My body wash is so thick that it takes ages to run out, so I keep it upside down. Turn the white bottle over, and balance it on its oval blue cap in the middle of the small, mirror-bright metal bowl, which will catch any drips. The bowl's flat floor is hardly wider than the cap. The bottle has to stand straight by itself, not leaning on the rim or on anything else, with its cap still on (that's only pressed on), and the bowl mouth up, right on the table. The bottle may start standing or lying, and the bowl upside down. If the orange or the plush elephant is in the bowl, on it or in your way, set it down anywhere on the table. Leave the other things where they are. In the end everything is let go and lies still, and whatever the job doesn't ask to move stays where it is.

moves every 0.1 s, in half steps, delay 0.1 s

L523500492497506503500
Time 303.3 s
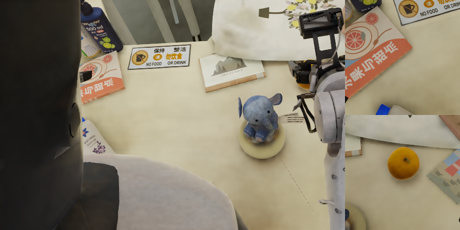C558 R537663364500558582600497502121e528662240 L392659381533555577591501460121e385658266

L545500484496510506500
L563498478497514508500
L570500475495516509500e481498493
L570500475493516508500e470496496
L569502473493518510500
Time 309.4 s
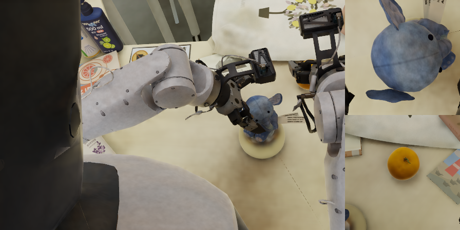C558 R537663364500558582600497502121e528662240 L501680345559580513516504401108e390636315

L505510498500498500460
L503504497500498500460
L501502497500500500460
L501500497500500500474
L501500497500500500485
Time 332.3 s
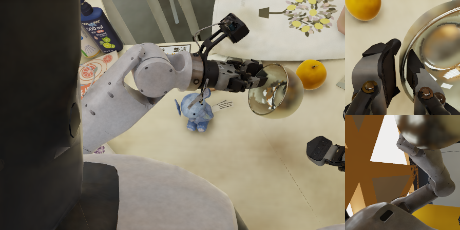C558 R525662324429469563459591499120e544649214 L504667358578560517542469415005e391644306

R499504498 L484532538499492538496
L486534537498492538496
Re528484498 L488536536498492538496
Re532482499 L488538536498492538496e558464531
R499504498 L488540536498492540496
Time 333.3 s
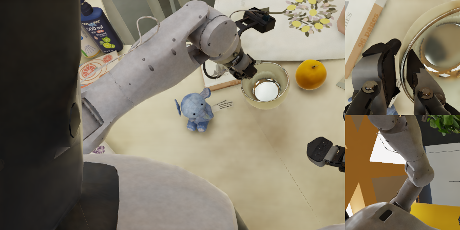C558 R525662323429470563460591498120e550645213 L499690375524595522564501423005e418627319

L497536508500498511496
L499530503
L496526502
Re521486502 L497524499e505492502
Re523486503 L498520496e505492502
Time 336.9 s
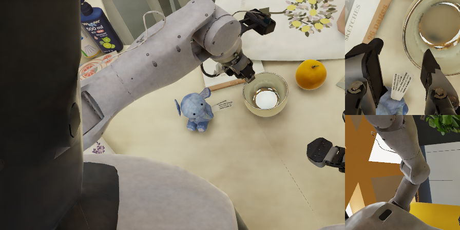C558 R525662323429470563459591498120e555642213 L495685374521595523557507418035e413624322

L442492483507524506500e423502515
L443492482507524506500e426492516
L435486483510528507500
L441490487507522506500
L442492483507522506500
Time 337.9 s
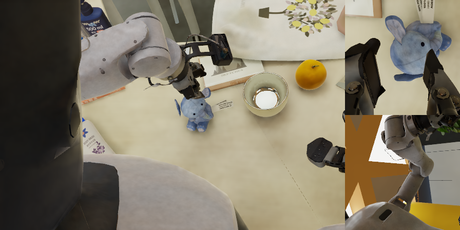C558 R525662323429470563459591498120e555642213 L465680364522595523512521403048e378618325

L439496482503522507540e441464496
L433496478504526509539e438458495
L433496484504524509527
L437498482502522510530
L432498480502524510523
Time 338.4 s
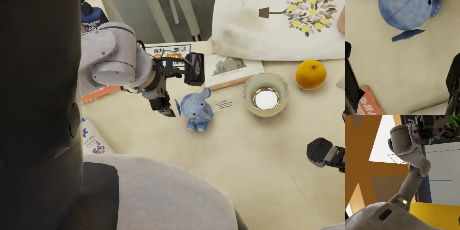C558 R525662323429470563459591498120e555642213 L449679358520596521490523403096e364612322

L437498482502522510514
L437500482502522510500e455468483
L433502478503526512500e453466479
L433502482503522512500
L436504481501520513500
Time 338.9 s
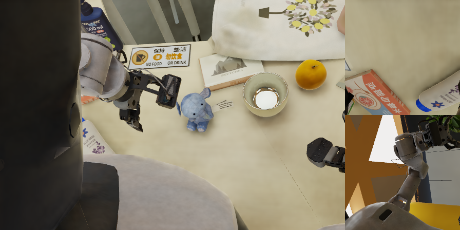C558 R525662323429470563459591498120e555642213 L433679353515597519466523409109e352606317

L431506479501524513500
L435506479501522513500
L434506480501520513500
L433508478502522514500
L433510478502520514500
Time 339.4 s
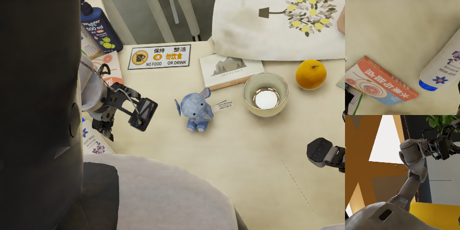C558 R525662323429470563459591498120e555642213 L416680348507598519445519419109e343601310

L436512474499520513500e469474470
L431514474500522515500e470472468
L431510479502520514500
L440512479501518513500
L450512481500514511500
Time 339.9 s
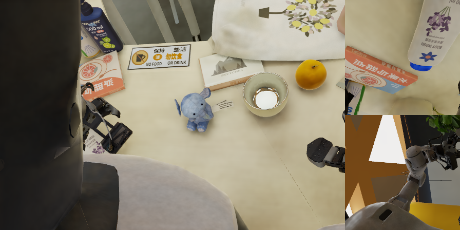C558 R525662323429470563459591498120e555642213 L400683343499598519429513431109e337596303

L459508483501512508500
L466506489501510508500
L471506489501508506500
L481502493502506504500
L487506495
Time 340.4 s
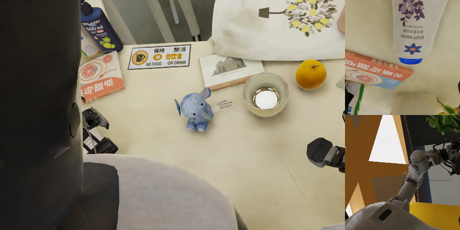C558 R525662323429470563459591498120e555642213 L392685340495598521423509437109e334591300

L491510495499502503500
L490514493e504486509
L491514495501502502500e505482511
L488512499502504504500
L490510498
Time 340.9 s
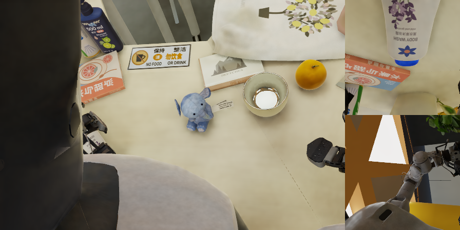C558 R525662323429470563459591498120e555642213 L390688339494598521421508439109e334589301

L497506499
hold
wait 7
L498522501
L496544502
L493560499498502501493
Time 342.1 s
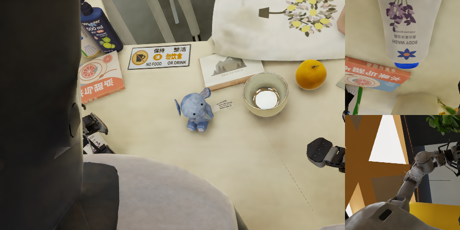C558 R525662323429470563459591498120e555642213 L389693340494597522421508439109e336590303

L495560498500502500493
L495550498500500500495e521506528
L497542497e522500530
L497530503
L499524503
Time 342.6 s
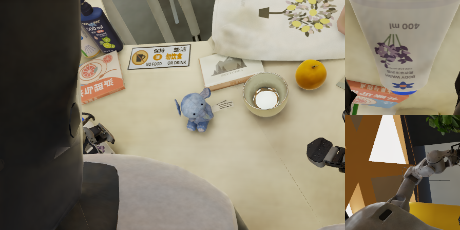C558 R525662323429470563459591498120e555642213 L389705340494597522421509439103e340592308

L499522498
L499514498
L499512498
L500512500e514496516
L500514500e515496518
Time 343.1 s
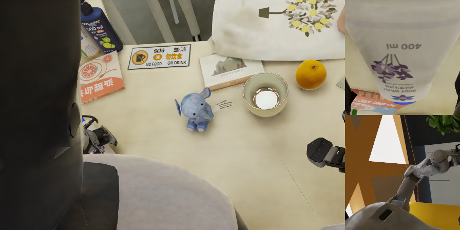C558 R525662323429470563459591498120e555642213 L389709339494597522421509439103e342594310

L499512503
L501512502
L502508499498502501460
L500502500498502501460
L500498500500500500460
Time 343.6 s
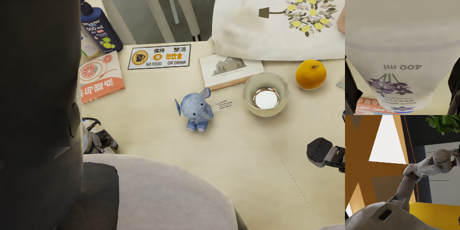C558 R525662323429470563459591498120e555642213 L389711340494598521421508440081e344594312

L500498500500500500460
L498498501500500500460
L501498502500500500460
L501498502
L500500500
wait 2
L501476502
L503452501
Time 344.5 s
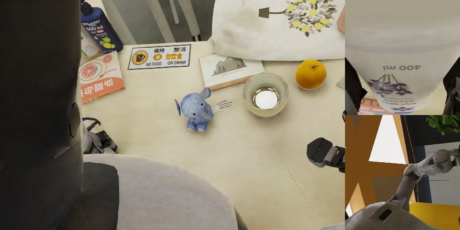C558 R525662323429470563459591498120e555642213 L388710339493598520421507440081e343592311

L526426510501496488490
L550412514500492480490
L572412522499490474490
L584418526498490470490
L589422526497488469490
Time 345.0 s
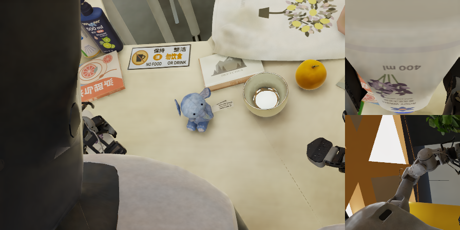C558 R525662323429470563459591498120e555642213 L401691341508598517427518434081e339586307

L590424525496488467490
L592428524494488468490
L593430526492488468490e515480518
L596434529491488467490
L596436529491488467490
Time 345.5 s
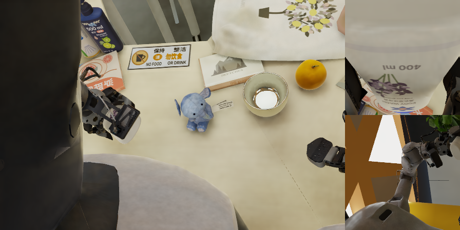C558 R525662323429470563459591498120e555642213 L424673346535593511443531424081e341582309

L583450524491490471490
L573460520491492475490
L563466518493492479490
L567468516492492477490
L568470515489492476490
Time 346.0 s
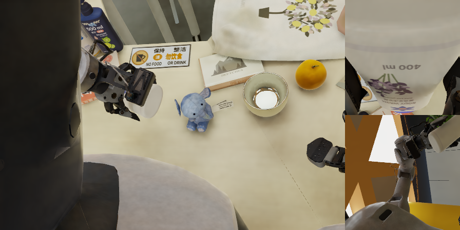C558 R525662323429470563459591498120e555642213 L442662351554584507457535417081e346581315

L566474514488494479490
L567476516488494479490
L571476516487492477490
L566478514490494478490e524526520
L566482514488494479490e524532520
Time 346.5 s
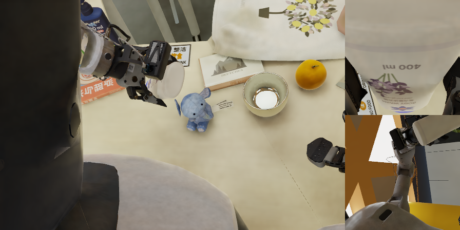C558 R525662323429470563459591498120e555642213 L459656354569573502469533411081e353584320

L572484514485494476490
L568484513487496477490
L566488514486496480490
L571490516486494478490
L568490513486494478490
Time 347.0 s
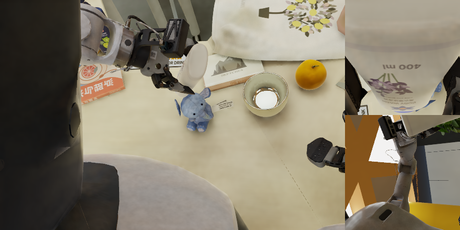C558 R525662323429470563459591498120e555642213 L475653358581558497478526406081e361591326

L567494512484496479490
L573496515483496477490
L567496512486498480490e545550513
L565500512485498481490e550554508
L571500516483498477490
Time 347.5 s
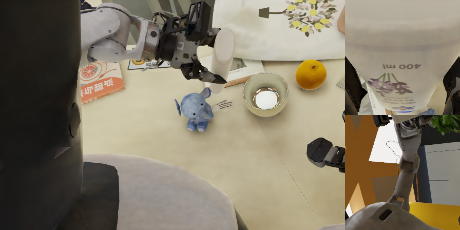C558 R525662323429470563459591498120e555642213 L490653361590543493485516402081e373600330

L568502513484498479490
L558506511485498482490
L550508508488498483490
L543506507490498487490
L536504506491500491490
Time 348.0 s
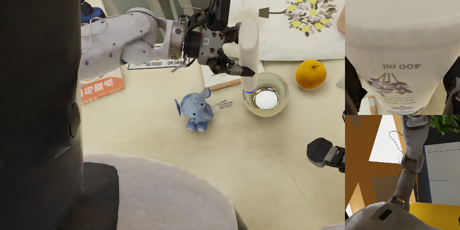C558 R525662323429470563459591498120e555642213 L504656364595528489487506401081e385609331

L529500507493500490490
L517498503497500493490
L507504501
L505506502
L506510499
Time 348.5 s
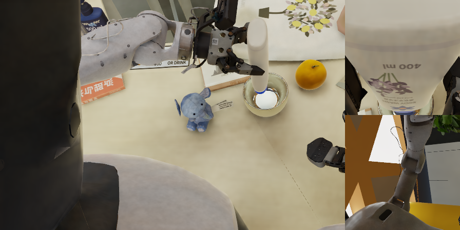C558 R525662323429470563459591498120e555642213 L507658365596525489487504401081e391612330

L508510499498500496490
L506510499
L506510499
L504504498
L504498498
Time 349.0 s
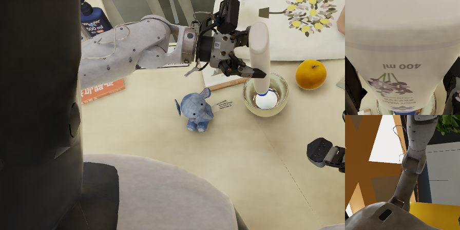C558 R525662323429470563459591498120e555642213 L507661365596524489487504401081e393614330

L504494498
L504494498
L504496498
L504496498
L504496498
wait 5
L502518499
L502536499
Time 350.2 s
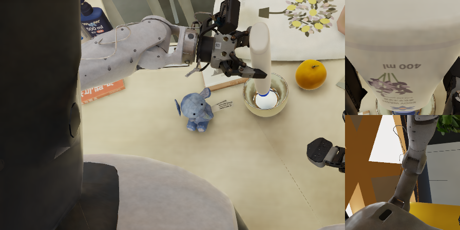C558 R525662323429470563459591498120e555642213 L508661365597522489487504401081e394615329

L499548498
L498546496
L499538498
L499528498
L499522498
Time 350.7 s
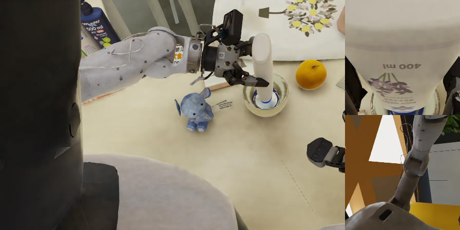C558 R525662323429470563459591498120e555642213 L508670365597522489487504401081e399619327

L499520498
L499522498
L497520499
L497514499
L497512499
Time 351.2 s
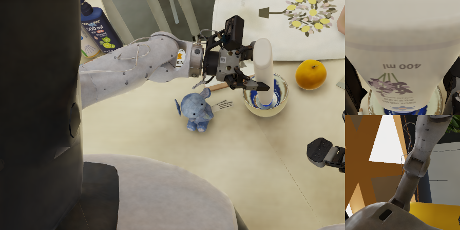C558 R525662323429470563459591498120e555642213 L508673365597523489488504401081e401621326

L499514498
L499512498
L497508499
L497504499
L497504499
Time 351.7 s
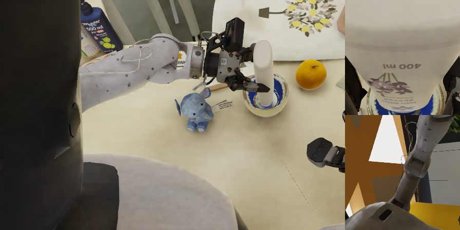C558 R525662323429470563459591498120e555642213 L509675365597522489488504401081e402621326

L497504499
L497504499
L497504499
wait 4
L498502501
L497504499
L499502498498498501533
L500502500498498501533
L500502500500500500528
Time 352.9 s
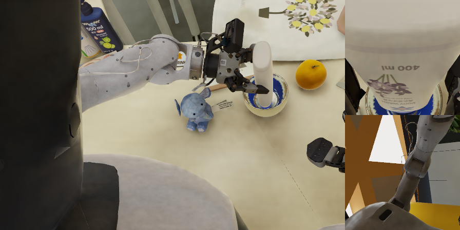C558 R525662323429470563459591498120e555642213 L508675364597523489488503401104e402621326

L498504501500500500509
L499506498
L499504498
hold
hold
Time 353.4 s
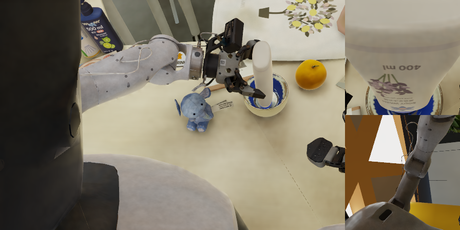C558 R525662323429470563459591498120e555642213 L508675365597523489488503401112e400621326

L479492503
L459482506
L447476513
L451474513
L461478511
L469480510
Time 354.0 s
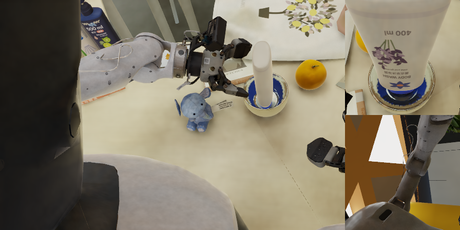C558 R525662323429470563459591498120e555642213 L498671366597523489488503401112e391618328

L475484507
L485488505
L487490506e492484506
L486490504e493482508
L483492506
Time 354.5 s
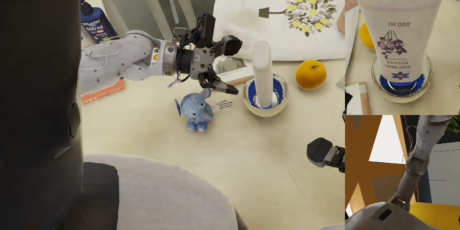C558 R525662323429470563459591498120e555642213 L493669366597523489488503401112e387616328

L485492505
L485490507
L487492506
L493494503
L496496502
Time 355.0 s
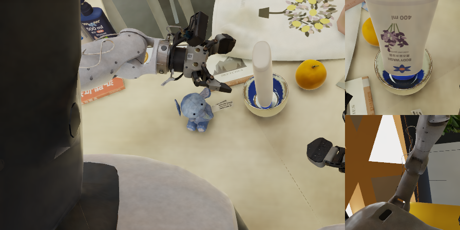C558 R525662323429470563459591498120e555642213 L491668367597523489488503401112e384614329

hold
L499498503
L499498503
L499498503
L498498501
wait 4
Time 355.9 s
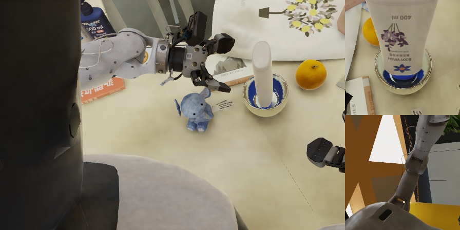C558 R525662323429470563459591498120e555642213 L490668367597523489488503401112e384614329

hold
hold
hold
hold
hold
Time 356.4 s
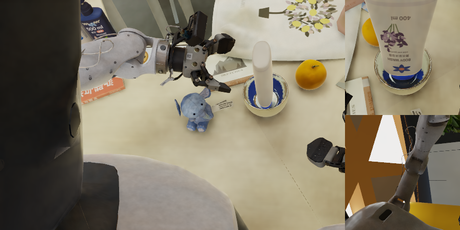C558 R525662323429470563459591498120e555642213 L490668367597523489488503401112e384614329

hold
hold
hold
hold
hold
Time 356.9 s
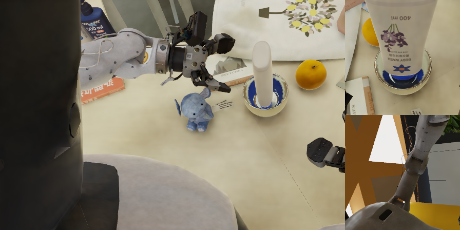C558 R525662323429470563459591498120e555642213 L490668367597523489488503401112e384614329

done
